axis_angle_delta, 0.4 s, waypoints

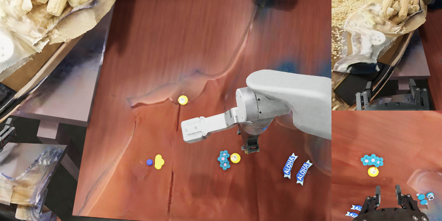R 375 -190 50, 0 -1 -100, 100 1 0, 29. L 464 314 201, 78 -23 -57, -29 -96 -1, 70. Camera 119 36 1151, 30 -6 -95, -19 -98 0

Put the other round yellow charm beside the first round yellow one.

right position: -3.0 2.0 -1.1; rotation: 0.03 0.03 -1.00 6.0; gripper: 3.0
